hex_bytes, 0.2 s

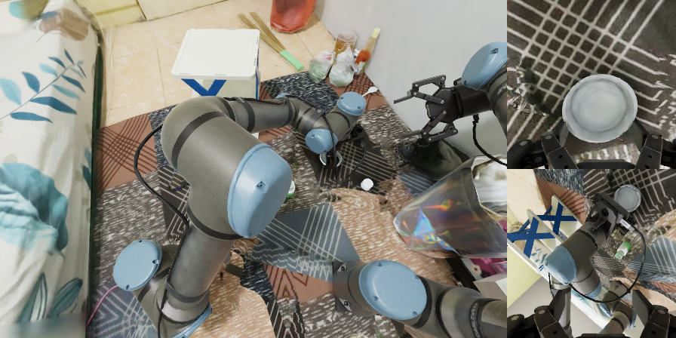R 355 451 377, -82 57 8, 34 59 -73, 88. L 255 769 450, 2 100 0, 8 0 -100, 82. Camera 790, -4 88 47, 100 4 0

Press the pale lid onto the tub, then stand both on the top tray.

8AA88E84593A5989FF00083F8426108019D788386E
